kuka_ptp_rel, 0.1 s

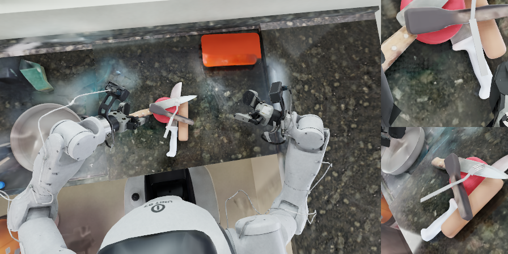R joints -94 -48 121 -109 16 -23 75, 383 -297 237, 52 82 -23, 59 -54 -59, 120. L joints 52 -57 -59 -118 23 19 -77, 401 48 182, 29 -62 -73, -56 -73 40, 72. Camera 292 -49 972, 5 -10 -99, -14 -99 9

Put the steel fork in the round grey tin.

L: PTP_REL {A1 -8.64, A2 -3.34, A3 10.25, A4 3.29, A5 1.95, A6 8.57, A7 -2.74}
L: GRIP(40.3)
